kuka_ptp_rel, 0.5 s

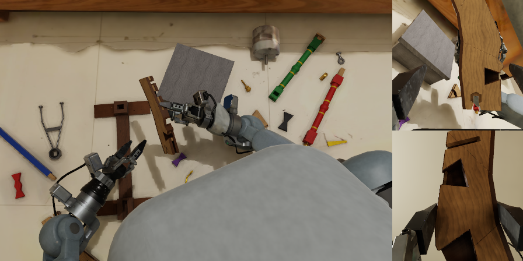R joints -66 72 2 61 81 -32 -72, 377 -2 294, 48 77 41, 17 38 -91, 63. L joints 97 -57 -27 -107 -61 25 35, 313 88 290, 52 -82 -25, -35 -47 81, 88. Camera 93 13 1203, 20 -9 -98, -41 -91 0

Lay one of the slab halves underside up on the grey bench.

R: GRIP(21.8)
L: PTP_REL {A1 -2.99, A2 1.12, A3 4.43, A4 1.87, A5 -4.17, A6 -0.39, A7 0.25}
L: GRIP(87.1)
